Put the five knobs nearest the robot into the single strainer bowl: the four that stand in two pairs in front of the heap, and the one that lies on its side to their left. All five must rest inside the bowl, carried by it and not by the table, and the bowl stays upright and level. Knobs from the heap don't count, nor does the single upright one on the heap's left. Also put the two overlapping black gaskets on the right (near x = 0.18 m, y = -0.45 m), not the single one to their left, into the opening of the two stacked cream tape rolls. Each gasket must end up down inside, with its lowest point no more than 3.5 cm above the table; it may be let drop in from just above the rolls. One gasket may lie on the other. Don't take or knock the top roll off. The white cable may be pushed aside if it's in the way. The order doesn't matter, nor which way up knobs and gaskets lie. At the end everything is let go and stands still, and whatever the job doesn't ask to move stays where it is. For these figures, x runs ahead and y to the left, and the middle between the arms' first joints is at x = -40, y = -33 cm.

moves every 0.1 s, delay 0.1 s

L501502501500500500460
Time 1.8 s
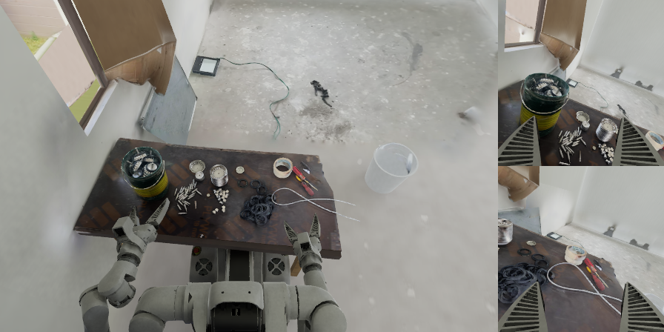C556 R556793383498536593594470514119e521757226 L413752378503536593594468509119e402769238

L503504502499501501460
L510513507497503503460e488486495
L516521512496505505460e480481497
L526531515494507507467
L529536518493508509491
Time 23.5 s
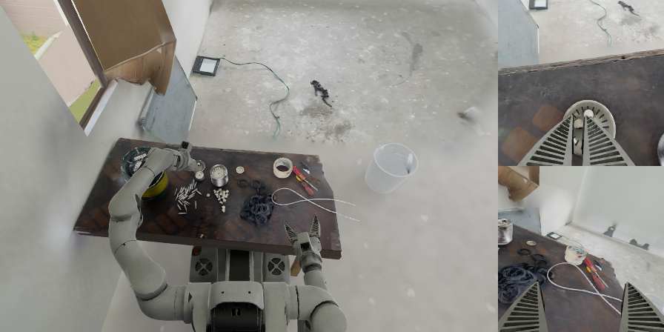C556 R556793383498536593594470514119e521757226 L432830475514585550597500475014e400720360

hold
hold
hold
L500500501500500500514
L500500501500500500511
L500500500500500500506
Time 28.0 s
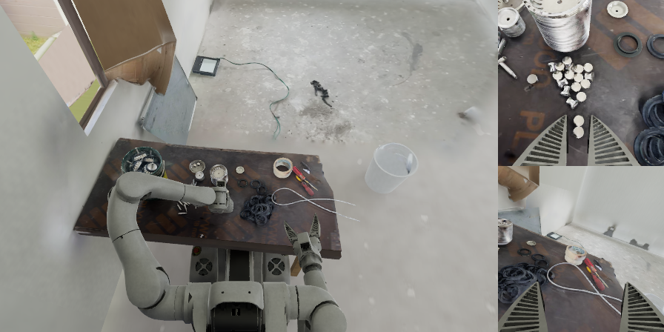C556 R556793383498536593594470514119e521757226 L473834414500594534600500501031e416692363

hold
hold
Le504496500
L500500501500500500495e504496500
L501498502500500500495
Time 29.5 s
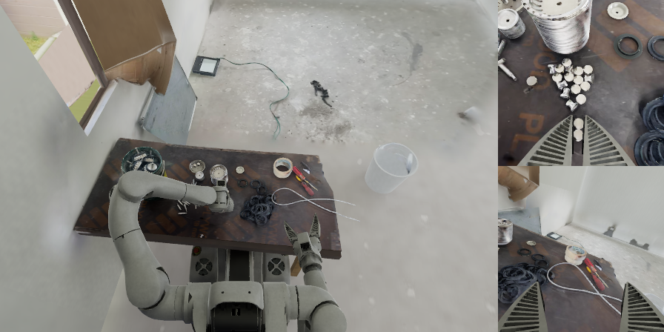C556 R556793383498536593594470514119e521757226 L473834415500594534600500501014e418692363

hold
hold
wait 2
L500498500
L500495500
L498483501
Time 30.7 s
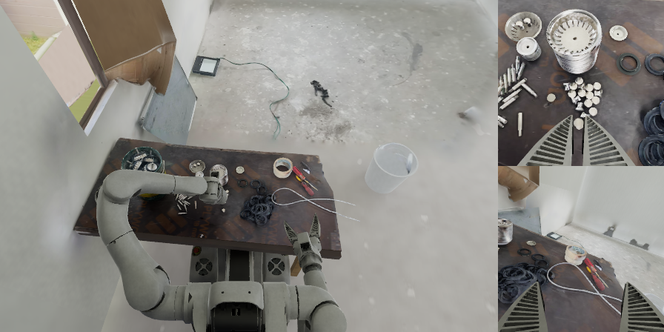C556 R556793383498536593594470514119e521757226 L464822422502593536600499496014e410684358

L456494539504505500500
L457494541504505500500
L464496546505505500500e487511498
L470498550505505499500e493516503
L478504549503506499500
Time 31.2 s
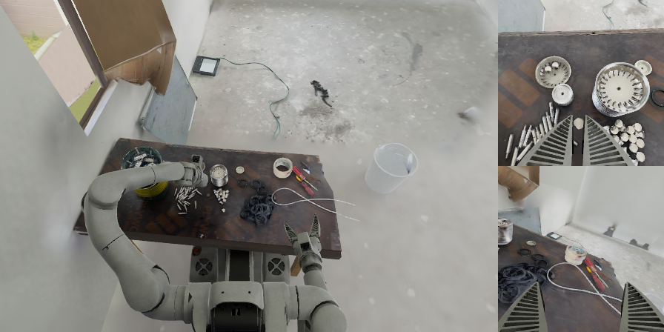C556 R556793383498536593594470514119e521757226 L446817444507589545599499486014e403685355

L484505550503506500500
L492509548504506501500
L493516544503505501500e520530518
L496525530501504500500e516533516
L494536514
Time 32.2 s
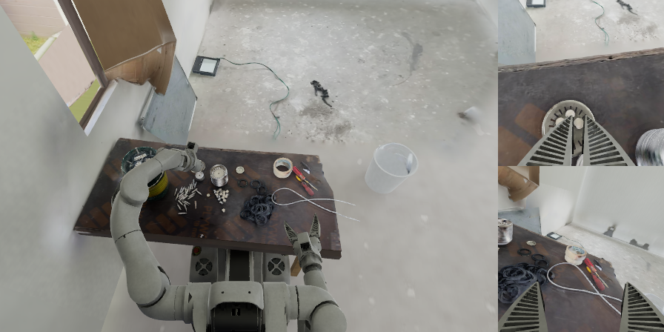C556 R556793383498536593594470514119e521757226 L439830473513586549597499475014e415703365

hold
hold
hold
L500501501501501501514
L500500500501501501511
L500501499500500500506
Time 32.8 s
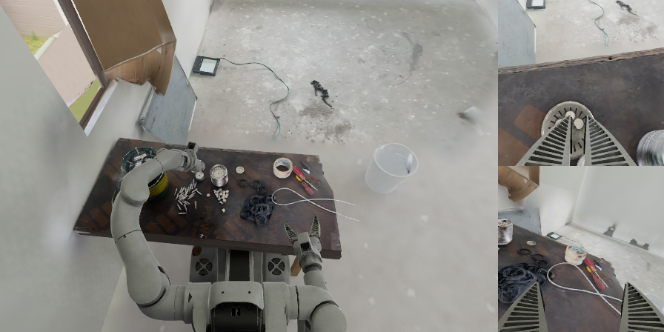C556 R556793383498536593594470514119e521757226 L440830473514586550597499474022e415704366

L498500500
L498500500
L498500500
L498497499
L498494499
L498481493
L498470486499501500500
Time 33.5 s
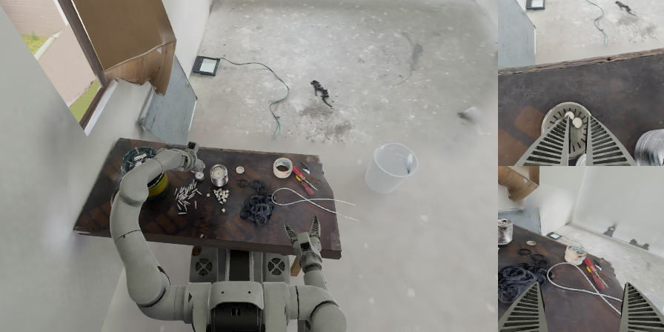C556 R556793383498536593594470514119e521757226 L440828473514586550597500474024e413702364

L499472467498503501500
L501479451496505502500
L505489443495507502508
L506494443495507502508e463493475
L514499443495506502500e467501479
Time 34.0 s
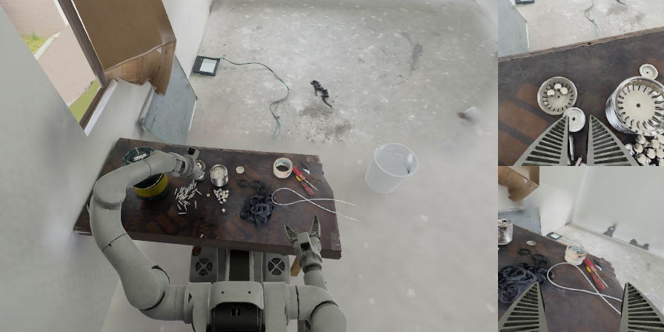C556 R556793383498536593594470514119e521757226 L443819452515589544594501466029e402690356

L518507441495505501500
L530509443495506501500
L536505450496505501500
L537504454496505501500
L537504456497505501500e500507503
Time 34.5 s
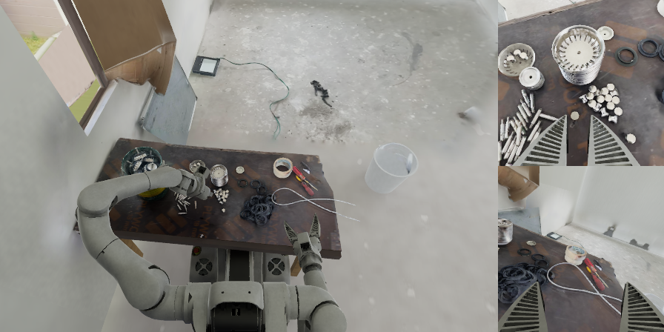C556 R556793383498536593594470514119e521757226 L456821425516592535590500457031e393690351

L532503463498504501500e500510504
L525509463496503501500
L518506474497503501500
L515503483498503500500
L508502490
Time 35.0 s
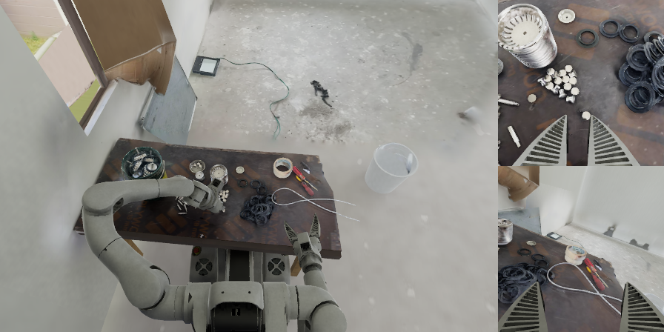C556 R556793383498536593594470514119e521757226 L469823410517594531587500451031e395692353

L504502494
L501501497
L501501497
L501501498
L500501498
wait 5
L501502500
L502504501
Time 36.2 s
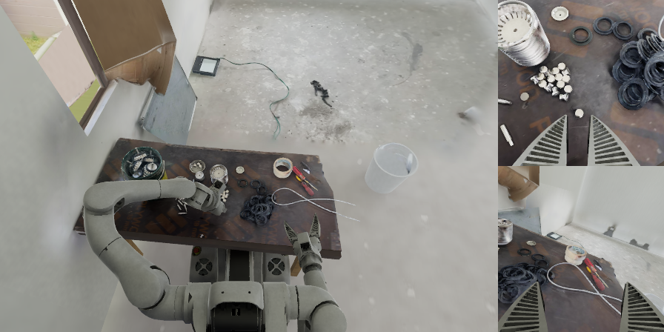C556 R556793383498536593594470514119e521757226 L471823408517594530587499451031e396692353

L503510505
L504514508
L504516507
L503516506
L502514504
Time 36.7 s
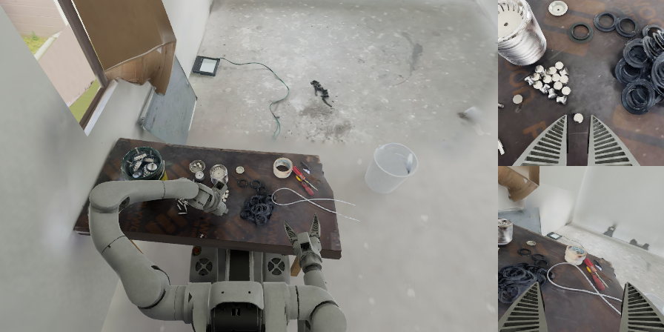C556 R556793383498536593594470514119e521757226 L472829410517594529587499451031e398695356

L501512503
L501509502
L500506502
L500503502
L500502502
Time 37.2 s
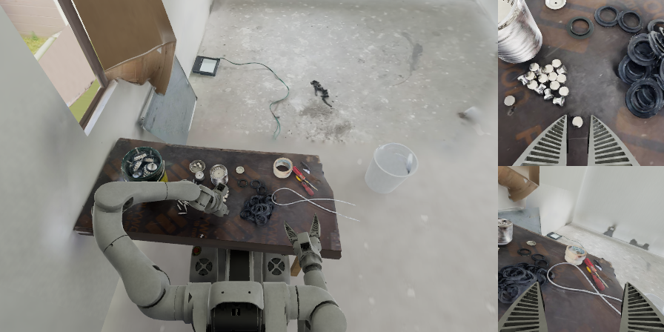C556 R556793383498536593594470514119e521757226 L473833410518594529587499451031e400698358

L500501502
hold
L500500502501500501495
L500500502501500501495
L500500501500500500494e497504499
L500500500500500500494e496504499
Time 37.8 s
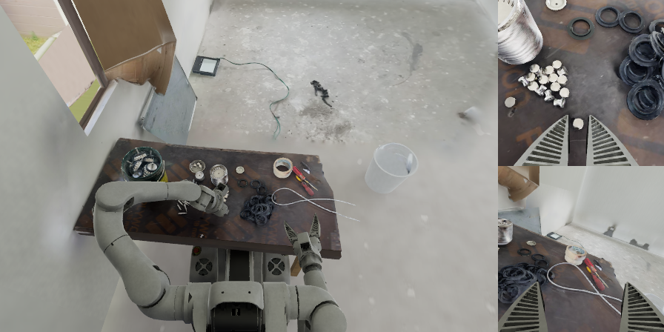C556 R556793383498536593594470514119e521757226 L473833411517594530587500451026e400698358

L496502499500500500494
L497501499500500500494
L499501499500500500494
L499501499500500501494
L499500499500500501495
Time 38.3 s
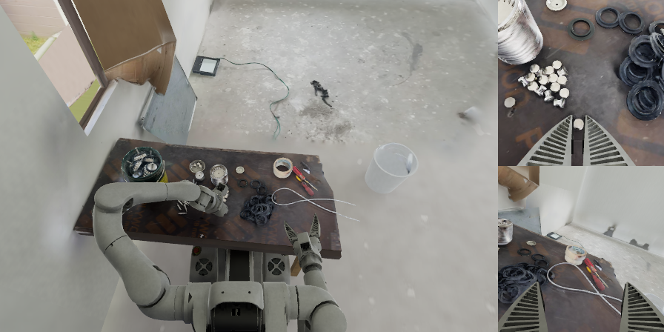C556 R556793383498536593594470514119e521757226 L473834411517594530587500451015e399699358

L500500499500500500495
L501500499499500500495
L500500499499500500507
hold
hold
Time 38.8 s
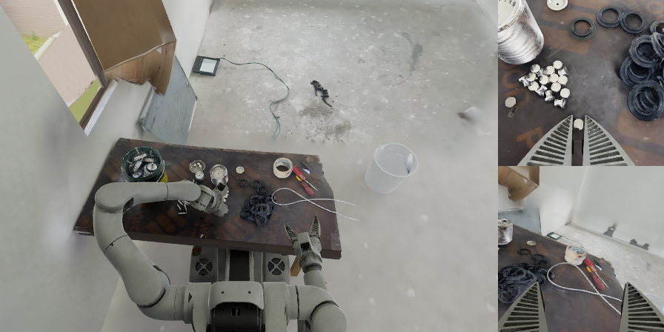C556 R556793383498536593594470514119e521757226 L473834411517594530588500452014e400699358

hold
L500497499
L500495499
L498481502
L496469505
L482468521503498499500
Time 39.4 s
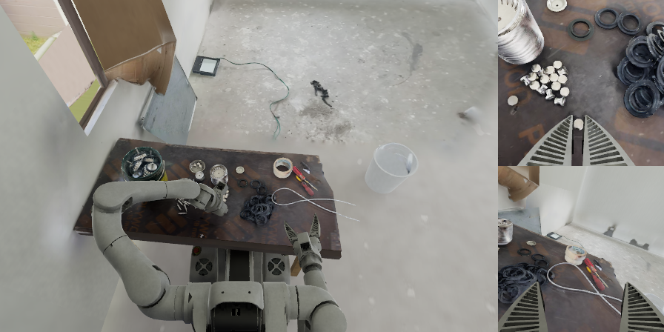C556 R556793383498536593594470514119e521757226 L473830411517594529587499451014e398697357

L468472533504496499500e478495483
L458482540505494499500e477503484
L455493540504494499500
L456498540503494499500
L456497543504494499500
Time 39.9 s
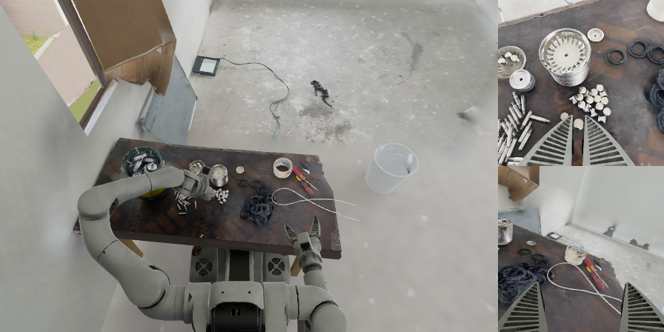C556 R556793383498536593594470514119e521757226 L457819428517592536590500457014e391695350

L461499546504493499500e494512499
L465500548504493498500e499515504
L469506546503493498500
L474504549503493499500
L481505551504495499500
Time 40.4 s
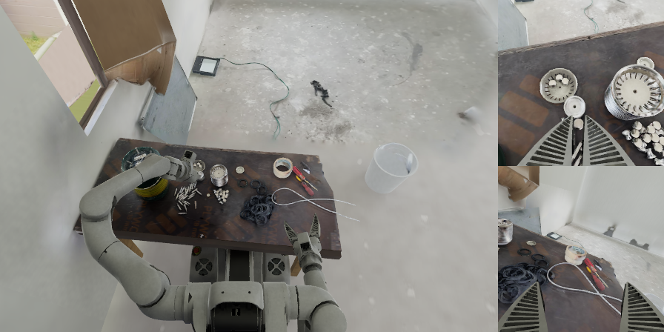C556 R556793383498536593594470514119e521757226 L439819452515588544595500468014e391700352

L484509549504495499500e519520518
L490519535503496499500e517524515
L493535516
L498529509
L502519506
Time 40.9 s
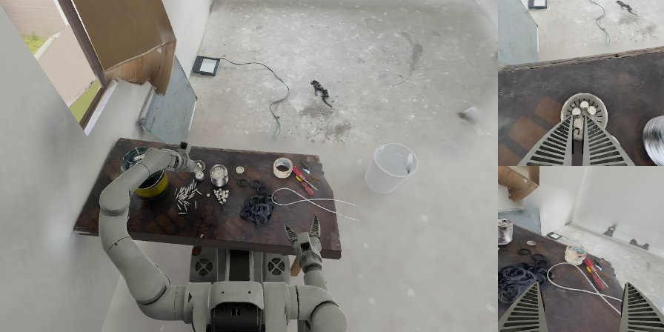C556 R556793383498536593594470514119e521757226 L432826470514586549597499474014e399707359

L502511502
L500505502
L499502502
hold
hold
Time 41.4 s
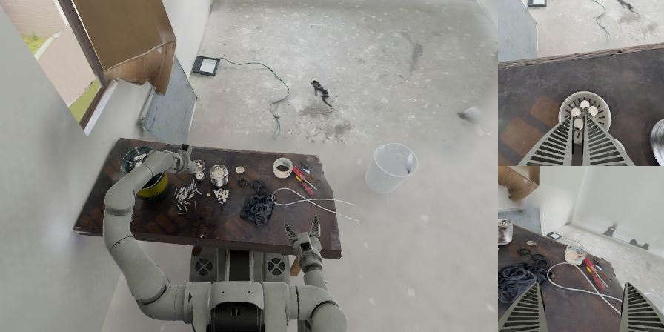C556 R556793383498536593594470514119e521757226 L433830471514586549597499474014e402710361

hold
hold
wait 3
L501500500500500500514
L500500500500500500511
L500500500500500500506
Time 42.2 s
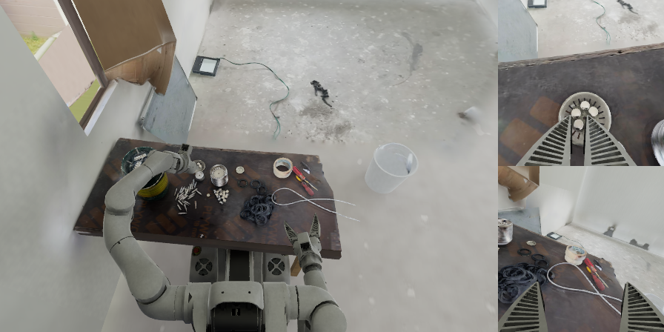C556 R556793383498536593594470514119e521757226 L433830471514586550597499474021e402710361

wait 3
L500497500
L500494499
L500481494
L499470489
L502470472498501501500
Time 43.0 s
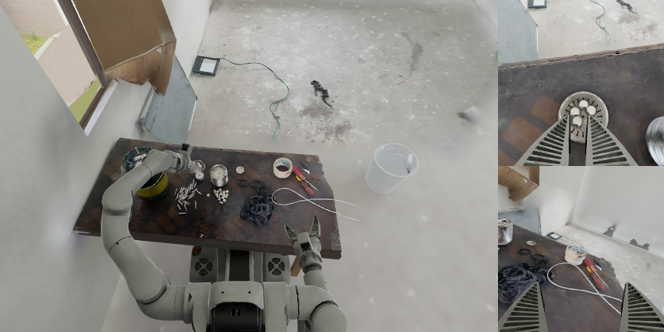C556 R556793383498536593594470514119e521757226 L433826469514586549597500474024e399708359

L505476455495503502500
L508486446494504502508
L507493444494505502508e471500476
L508498441494505502505e473506477
L506506436492504503500
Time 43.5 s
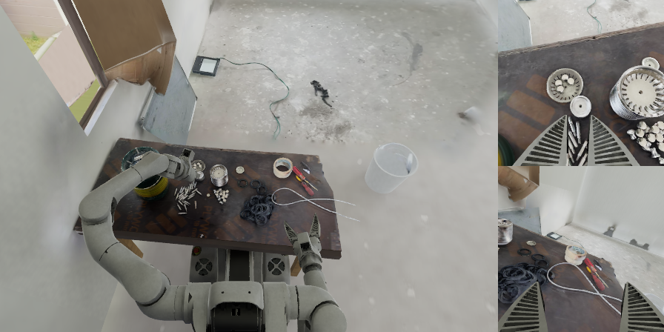C556 R556793383498536593594470514119e521757226 L437818447513590542595501468031e387702349

L508505437492504503500
L508500442494505502500
L508501442494505502500e483506481
L508502442494505502500e485508483
L507509437493505503500
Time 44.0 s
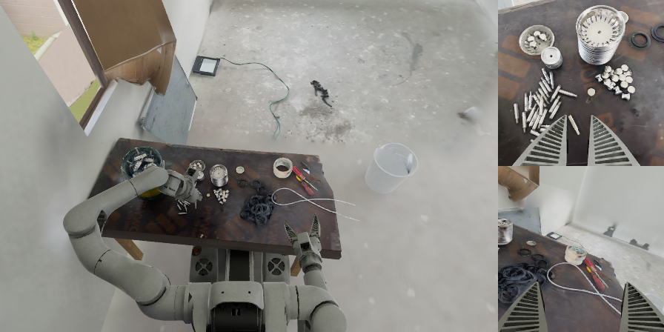C556 R556793383498536593594470514119e521757226 L442819417512594531592501460031e379703340

L507507439493504503500
L508504445494504502500
L508502450495504502500
L507502458496503501500
L506501465497503501500
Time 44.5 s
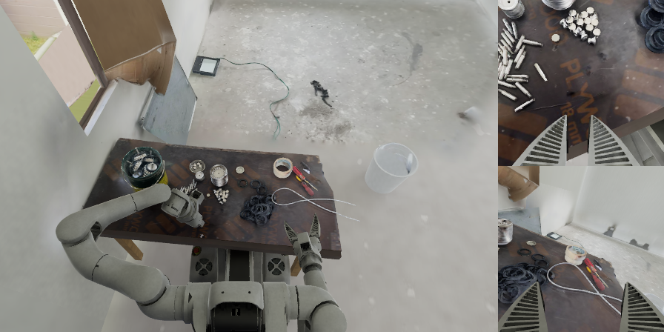C556 R556793383498536593594470514119e521757226 L446823388509598519588500453031e375705335

L504500475498502501500
L503500482
L502499490499500500500
L501499495e503489502
Le503489503
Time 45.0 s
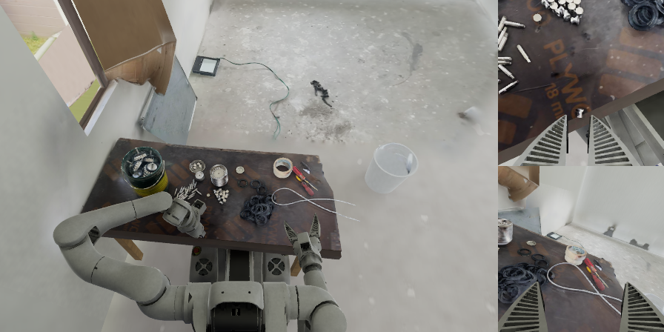C556 R556793383498536593594470514119e521757226 L448824376509599514587499451031e374705333

L501492510
L501497504
L500499502
hold
hold
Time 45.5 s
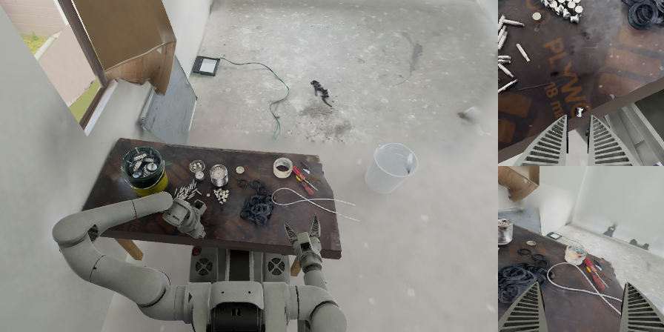C556 R556793383498536593594470514119e521757226 L448823377509598515587500451031e375703334

hold
L501502501
L501504502
L502510502
L502516502e507499510
L502518500e508498511
L503512507
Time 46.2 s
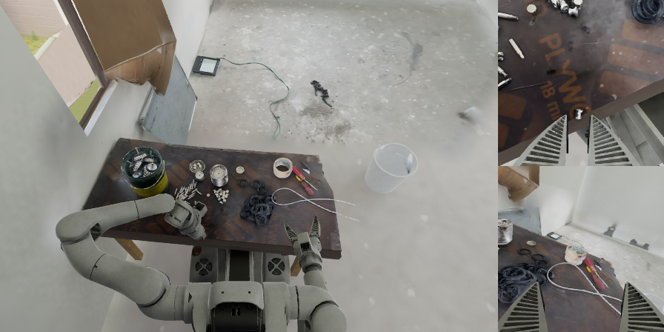C556 R556793383498536593594470514119e521757226 L448829377509599515587500451031e376704336

L502511504
L501512500
L501510498
L501507498
L501504498e505494505
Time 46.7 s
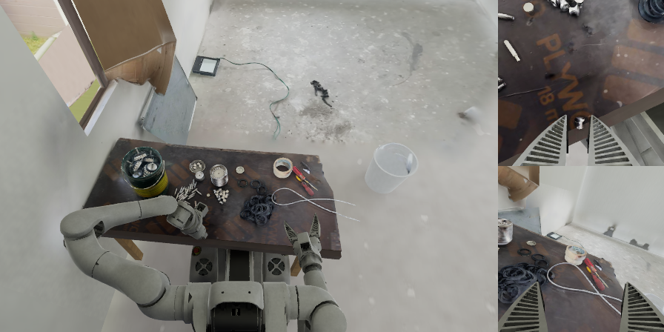C556 R556793383498536593594470514119e521757226 L449833380509598516587500451031e378704339

L500503499e505492504
L501496506
L500498503
L501500501500500500495
L501500500500500500495
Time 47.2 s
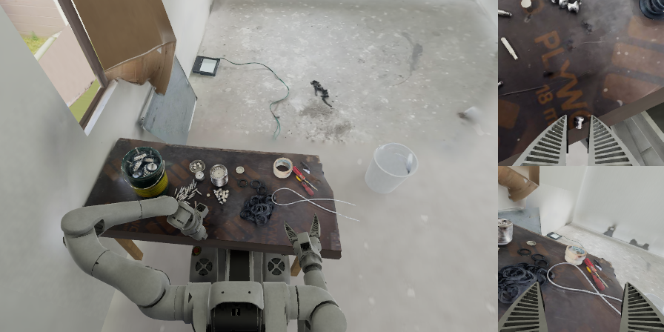C556 R556793383498536593594470514119e521757226 L449834379509598515587500451030e379703340

L500500500500500500494
L500500499500500500494
L500500499500500500494
L500500499500500500494
L500500500500500500494
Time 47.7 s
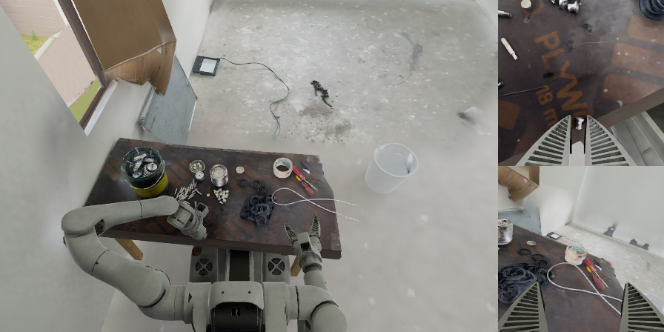C556 R556793383498536593594470514119e521757226 L449834379509598515587500451019e379703340

L500500500500500500494
L500500500500500500495
L500500500500500500495
L500500500500500500495
L500500500500500500507
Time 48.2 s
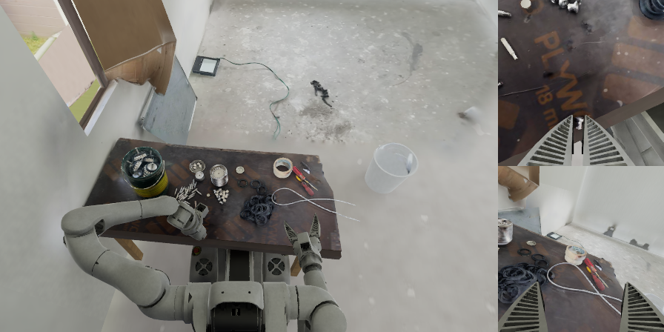C556 R556793383498536593594470514119e521757226 L449834379509598515587500451014e379703340

hold
hold
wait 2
L500497500
L500494500
L500480502
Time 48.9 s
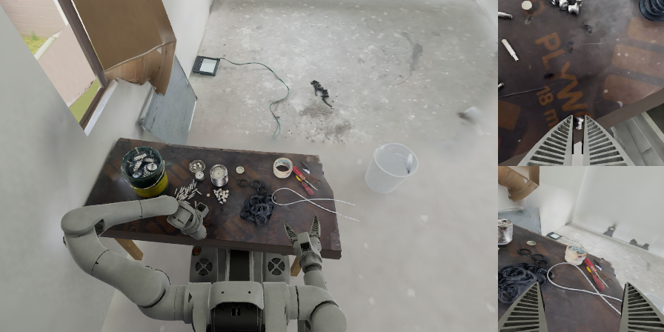C556 R556793383498536593594470514119e521757226 L449834380509598516587500451014e379702340

L499467505
L496468528503498499500
L493474547506496498500
L492485555506495498500
L491493558506496498500
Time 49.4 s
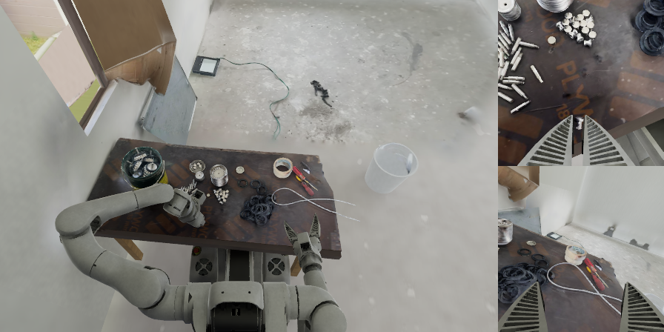C556 R556793383498536593594470514119e521757226 L448821393510597521589500455014e379697338

L491497558506496498500
L491499556506495498500
L492499556506495497500
L493500557506495497500e509514514
L493501558506495498500e510517516
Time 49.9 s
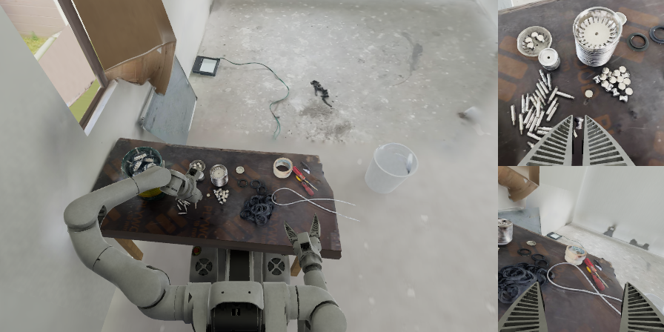C556 R556793383498536593594470514119e521757226 L443817424513593534593501462014e383697344

L491509550504495498500
L491508551504496497500
L492503556505495497500
L494506555505495498500
L496509552506496498500e520522519
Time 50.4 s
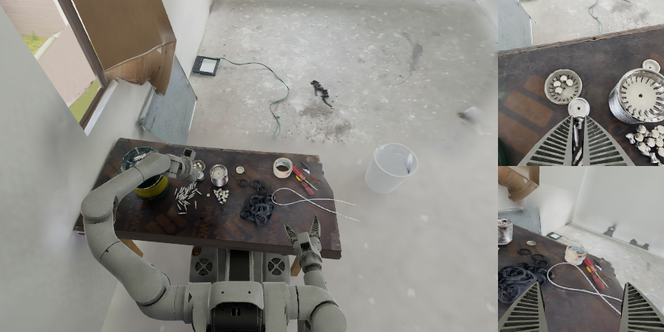C556 R556793383498536593594470514119e521757226 L438818454513588545596501471014e390703352

L498520538504497498500e516526515
L498537519500498498500
L502532509
L503522504
L502514500
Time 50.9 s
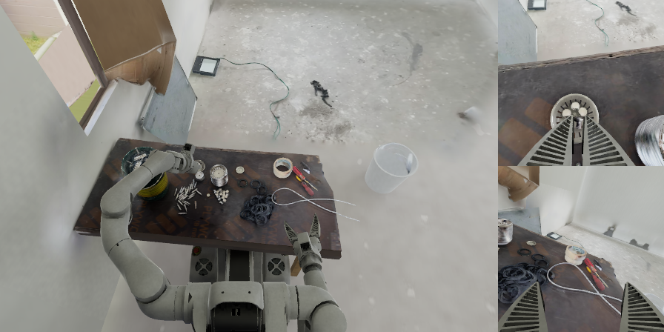C556 R556793383498536593594470514119e521757226 L437827469514585550597500474014e398711359

L501508500
L501504500
L501502499
L501502499
L501502499
L501502499
L501502499
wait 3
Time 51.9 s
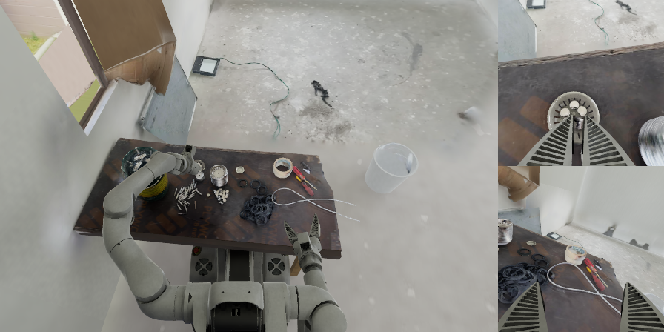C556 R556793383498536593594470514119e521757226 L437830469514586550597499474014e400713360

hold
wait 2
L500500500500500500514
L500500500500500500512
L500500500500500500506
hold
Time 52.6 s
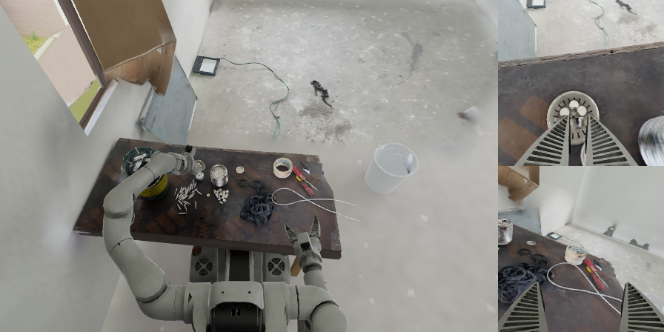C556 R556793383498536593594470514119e521757226 L437830469514586550597499474024e400713360

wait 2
L500497500
L500495500
L502481499
L502468499
L504452499
